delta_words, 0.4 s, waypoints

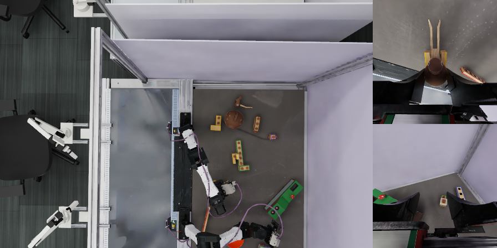R 497 1836 -602, 94 14 -31, -32 2 -95, 77. L 116 1915 -354, 20 97 13, 37 5 -93, 54. Camera 2009, -3 100 2, 100 3 0

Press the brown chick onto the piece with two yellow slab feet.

R left 4 down 55 near 13 tipaway 1 cw 5 tipleft 4 close 1 L right 5 down 3 near 2 tipaway 1 cw 1 tipright 9 close 41
